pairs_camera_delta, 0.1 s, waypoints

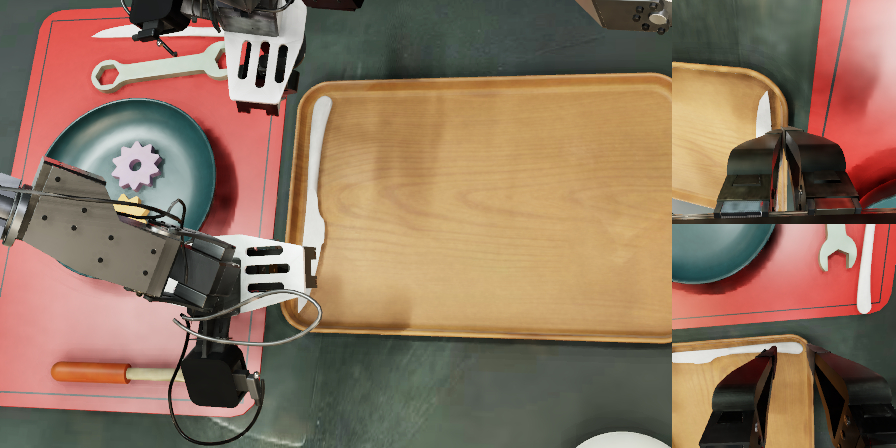R -56 -140 877, -2 30 95, 11 -95 30, 33. L -50 45 884, 40 12 91, -92 6 40, 5. Camera 841, -19 -32 -93

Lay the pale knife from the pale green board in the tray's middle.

R: position x=-47 y=-79 z=+48 rotation rx=-0.4 ry=+2.3 rz=+0.2 grip=+1 | L: position x=-1 y=+0 z=+0 rotation rx=-0.1 ry=+0.0 rz=+0.1 grip=-5
